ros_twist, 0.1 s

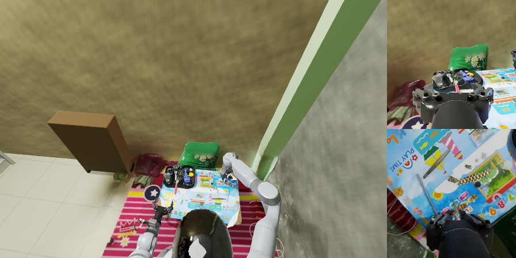R 624 -194 35, 0 -2 -100, 63 78 -2, 17. L 417 223 124, 95 -12 -27, -13 -99 -2, 97. Camera -43 26 1274, 70 4 -71, 9 -100 3

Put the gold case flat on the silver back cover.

right_twist: {linear: {x: 0.043, y: -0.046, z: -0.015}, angular: {x: 0.00, y: 0.00, z: 0.00}}
right_gripper: {position: 0.016}
left_twist: {linear: {x: 0.000, y: 0.000, z: 0.000}, angular: {x: 0.00, y: 0.00, z: 0.00}}
left_gripper: {position: 0.097}
